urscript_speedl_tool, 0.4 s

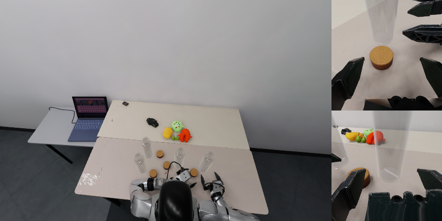R 266 952 279, -19 19 96, 98 -2 20, 81. L 162 961 273, 82 41 41, 45 0 -89, 81. Camera 1017, 0 77 64, 100 0 0

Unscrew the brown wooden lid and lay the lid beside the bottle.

speedl(in_tool([0.002, 0.002, 0.000, 0.00, 0.01, 0.00]), a=5) # right
rq_move(1) # right
speedl(in_tool([0.000, 0.002, 0.000, 0.00, 0.00, 0.00]), a=5) # left
rq_move(1) # left
